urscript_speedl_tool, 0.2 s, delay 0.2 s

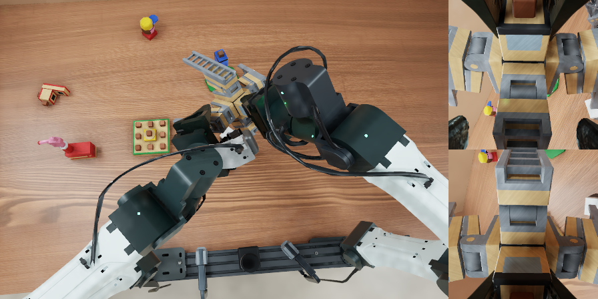R 42 599 277, -54 68 50, 45 73 -52, 31. L -23 616 245, 28 44 86, 44 73 -52, 68. Camera 883, -1 95 31, 100 1 0

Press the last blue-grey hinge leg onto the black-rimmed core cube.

speedl(in_tool([0.001, 0.003, -0.001, 0.00, 0.00, 0.00]), a=5) # right
rq_move(214) # right
speedl(in_tool([0.002, -0.008, -0.027, 0.01, 0.01, -0.01]), a=5) # left
rq_move(72) # left
